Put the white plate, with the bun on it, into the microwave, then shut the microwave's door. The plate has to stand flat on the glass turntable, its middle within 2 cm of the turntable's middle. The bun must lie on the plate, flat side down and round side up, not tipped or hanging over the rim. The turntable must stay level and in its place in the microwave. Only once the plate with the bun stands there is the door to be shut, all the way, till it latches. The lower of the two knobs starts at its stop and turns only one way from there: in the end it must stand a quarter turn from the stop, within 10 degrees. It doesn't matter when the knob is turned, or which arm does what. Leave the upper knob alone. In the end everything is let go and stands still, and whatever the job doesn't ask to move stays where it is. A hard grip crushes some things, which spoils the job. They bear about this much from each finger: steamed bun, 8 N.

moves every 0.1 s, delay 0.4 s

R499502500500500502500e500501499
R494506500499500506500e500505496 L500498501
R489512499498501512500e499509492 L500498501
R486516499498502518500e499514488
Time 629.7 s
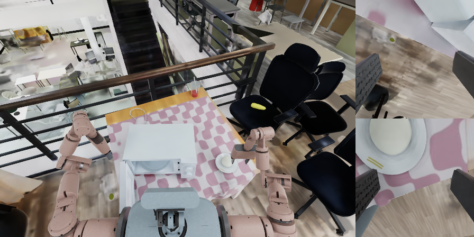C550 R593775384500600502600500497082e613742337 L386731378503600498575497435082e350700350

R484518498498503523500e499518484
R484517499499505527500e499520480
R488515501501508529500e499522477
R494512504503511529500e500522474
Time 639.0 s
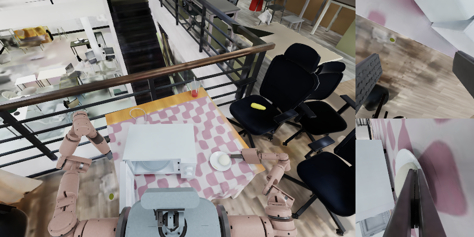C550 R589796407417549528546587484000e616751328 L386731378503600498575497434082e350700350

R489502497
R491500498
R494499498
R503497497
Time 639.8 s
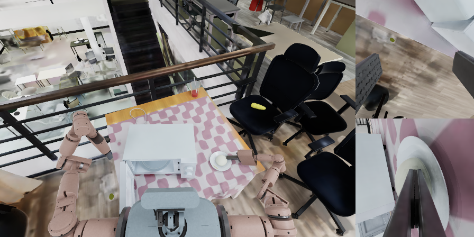C550 R581796404417549528546587484000e610756324 L386731378503600498575497434082e350700350

R504499489
R503499491500502500500
R503499491500503500500
R502499491
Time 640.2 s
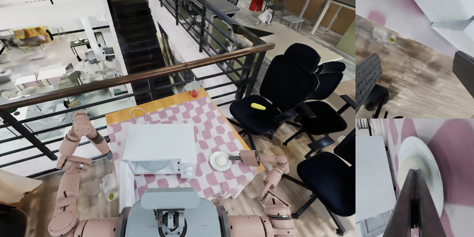C550 R585794402418549531545587483000e611757322 L386731378503600498575497434082e350700350

R502499492500502500500
R502499493
R501500493500501500500
R501499495500502500500
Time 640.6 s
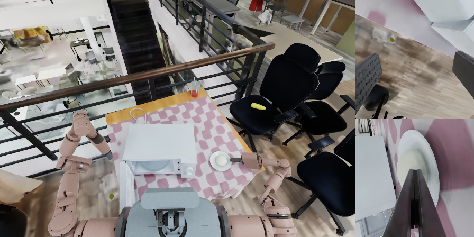C550 R587794398419549533545587481000e609761317 L386731378503600498575497434082e350700350

R501499496
R501500496
R501500496
R501500496500501500500
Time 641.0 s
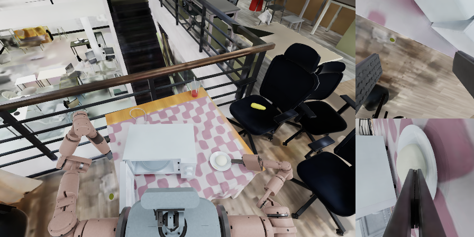C550 R588793396420549536545587480000e609763314 L386731378503600498575497434082e350700350

R501499496
R501500496499501500500
R501500497
R500500498
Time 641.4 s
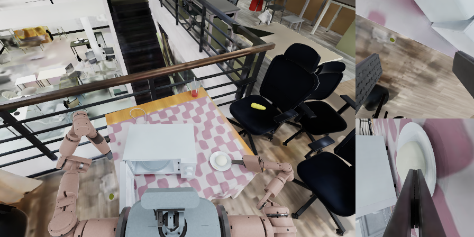C550 R588793394421549537544587480000e608764313 L386731378503600498575497434082e350700350

R500499498500501501500
R501499497
R500500497
R500500498
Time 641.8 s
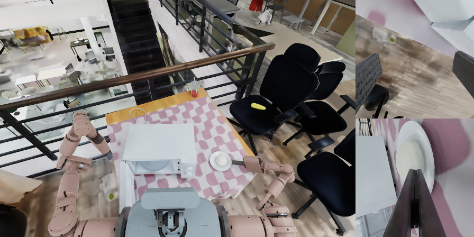C550 R589793393421549537544587479000e608764312 L386731378503600498575497434082e350700350

R501500498
R501500498500501500500
R501500497
R500500497
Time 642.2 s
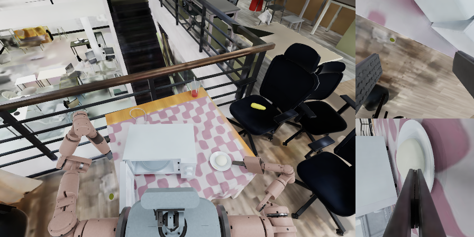C550 R589792392421548538543588479000e607765311 L386731378503600498575497434082e350700350

R500500498
hold
hold
hold
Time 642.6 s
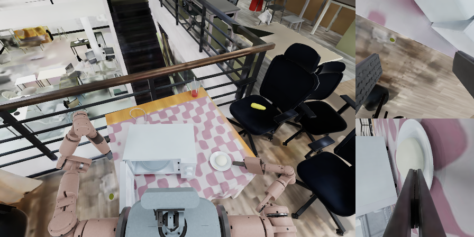C550 R589792391421548539543587478000e607765310 L386731378503600498575497434082e350700350

hold
R498503501500501500540
R496507502500501500540
R495508502500500500519
R496507502
R497506501
R496504502
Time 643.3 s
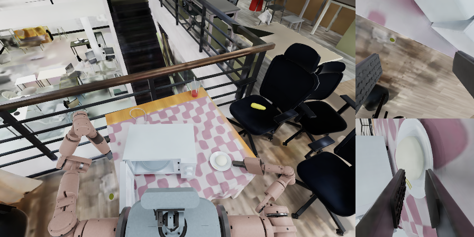C550 R589792391421548539543588478021e607766309 L386731378503600498575497434082e350700350

R495504502
R495504502
R496503502
R496502502
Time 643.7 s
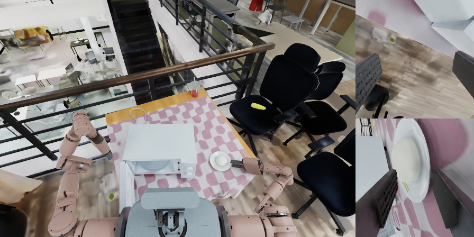C550 R588795392422548539543588478039e606766309 L386731378503600498575497434082e350700350

R496502502
R497502502
R499502501
R498501501
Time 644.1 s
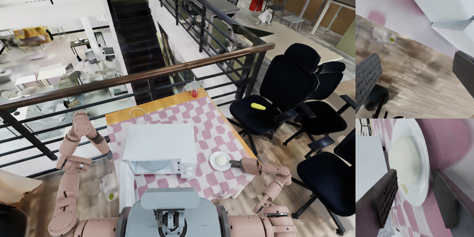C550 R586797392422548539543587478039e604766309 L386731378503600498575497434082e350700350

R497500501
R497500501
R498501502
R498501502
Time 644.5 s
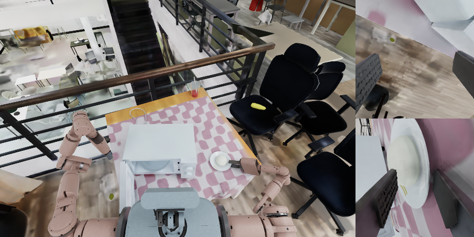C550 R585798393422548539543587478039e604767309 L386731378503600498575497434082e350700350

R498500501
R498500501
R498500501
R497501501
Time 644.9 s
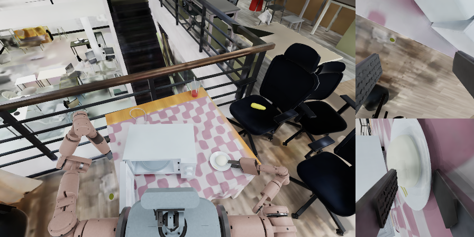C550 R584798393422548539543588478039e603767309 L386731378503600498575497434082e350700350

R497501501
R497500502
R498500502
R498501501
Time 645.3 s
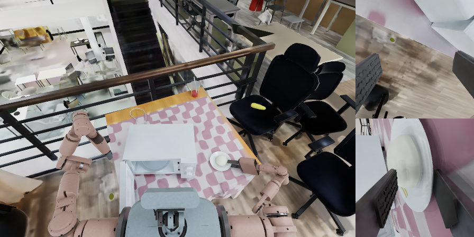C550 R583798394422548539543588478039e602767309 L386731378503600498575497434082e350700350

hold
hold
hold
hold
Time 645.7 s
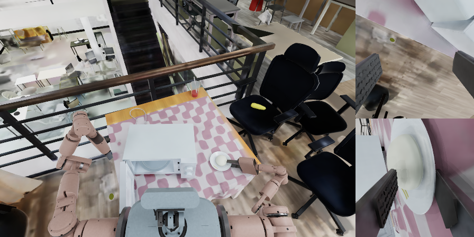C550 R582798394422548539543588478039e602767309 L386731378503600498575497434082e350700350

R500500500500500500460
R500500500500500500460
R500500500500500500487
R500500500500500500495
R500499500500500500495
R500500500500500500495
